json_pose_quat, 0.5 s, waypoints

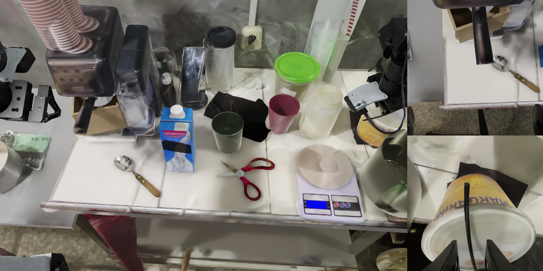R 461 -392 156, 17 -22 -96, 95 31 9, 24. L 274 401 317, 49 -1 -87, -3 -100 0, 98. Camera -86 16 721, 61 7 -79, 7 -100 -4
{"right": {"position": [0.461, -0.392, 0.156], "rotation": [0.134, 0.585, 0.799, -0.041], "gripper": 0.024}, "left": {"position": [0.274, 0.401, 0.317], "rotation": [0.001, 0.967, -0.013, 0.253], "gripper": 0.098}}

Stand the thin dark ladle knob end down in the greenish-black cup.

{"right": {"position": [0.460, -0.395, 0.127], "rotation": [0.131, 0.584, 0.800, -0.043]}}
